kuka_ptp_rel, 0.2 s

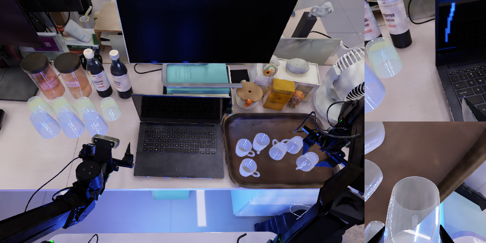R joints -33 110 99 -87 -5 21, 287 -464 124, -11 15 -98, -81 -58 0, 43. L joints -30 75 20 40 -20 1, 342 170 122, 94 -17 -30, -20 -98 -9, 87. Camera -4 -29 847, 51 -3 -86, -1 -100 2

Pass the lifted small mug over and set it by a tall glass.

R: PTP_REL {A1 4.51, A2 -2.81, A3 -2.63, A4 0.01, A5 -0.48, A6 4.13}
R: GRIP(0.0)
L: PTP_REL {A1 -1.05, A2 -2.60, A3 -0.12, A4 -2.74, A5 2.13, A6 0.64}
L: GRIP(87.4)
